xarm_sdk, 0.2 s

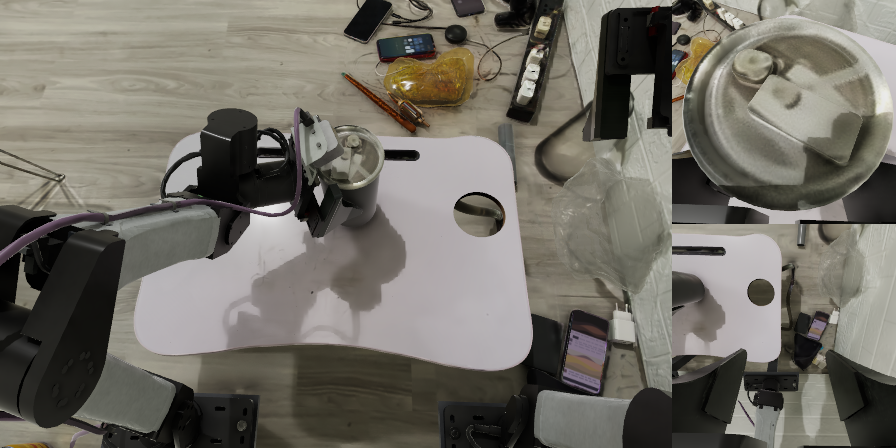R 278 -276 576, 50 -1 -86, 1 -100 2, 87. L 334 11 342, 36 -88 -33, -92 -38 1, 85. Camera 9 -9 956, 39 5 -92, 3 -100 -4
right.set_servo_cartesian([277.6, -276.5, 575.6, 178.8, -30.3, 1.1])
right.set_gripper_position(850)
left.set_servo_cartesian([333.9, 11.3, 342.0, 177.5, -70.8, -65.2])
left.set_gripper_position(829)

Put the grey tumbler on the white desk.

right.set_servo_cartesian([277.6, -276.4, 575.6, 178.8, -30.3, 1.0])
left.set_servo_cartesian([332.1, 10.0, 342.8, 177.3, -70.9, -65.8])
left.set_gripper_position(850)
